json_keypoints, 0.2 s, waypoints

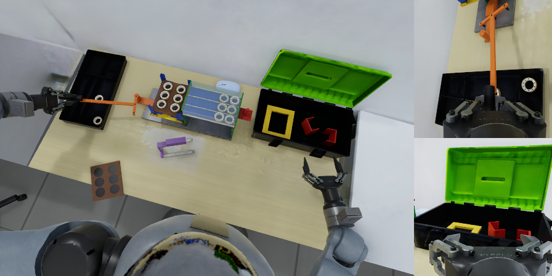R 419 -331 117, 93 27 -26, 28 -96 0, 103. L 402 596 145, 58 -24 -78, -81 -10 -57, 20. Camera 124 8 948, 30 8 -95, 25 -97 0
{"right": {"points": [307.3, -362.6, 147.9, 401.6, -271.4, 116.7, 435.7, -389.8, 116.6]}, "left": {"points": [333.0, 624.4, 238.2, 386.2, 594.1, 133.1, 418.7, 598.3, 155.9]}}

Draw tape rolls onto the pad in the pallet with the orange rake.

{"left": {"points": [302.7, 619.9, 222.2, 367.6, 590.0, 125.3, 383.5, 593.8, 136.8]}}
